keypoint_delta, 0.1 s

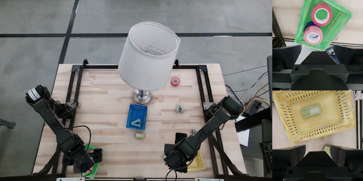R 225 969 71, 8 100 -5, -14 -3 -99, 49. L -268 938 26, 2 94 -33, 100 1 10, 78. Camera 1052, -1 91 42, 100 1 0

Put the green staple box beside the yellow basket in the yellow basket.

R483500501511498491507498501 L500500500504500501495500500
